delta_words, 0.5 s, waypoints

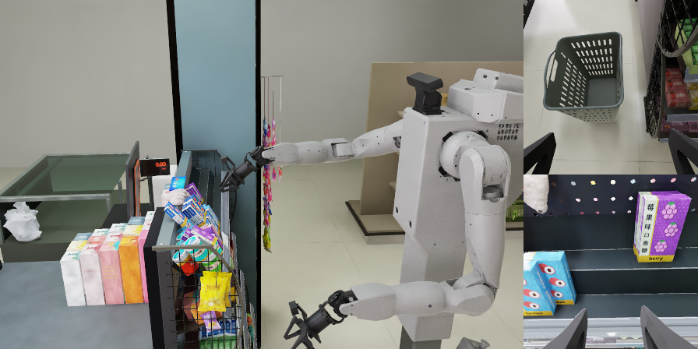R -163 716 1801, -76 65 -6, -7 2 100, 42. L 89 1007 1189, -77 62 -16, -9 14 99, 89. Base. Camera 846, 0 34 94, 100 0 0

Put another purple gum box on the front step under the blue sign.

R right 0 close 1 L right 0 tipaway 0 B482518500
